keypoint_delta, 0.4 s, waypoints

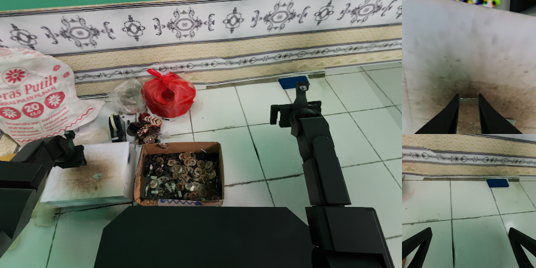R 305 483 391, 10 52 85, 99 -17 -1, 99. L -488 700 266, 0 100 1, 97 -1 25, 24. Base. Camera 835, 1 86 50, 100 -1 0

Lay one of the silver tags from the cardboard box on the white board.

R500500500504500500496501500 L501500500513500504484500497 B500500500
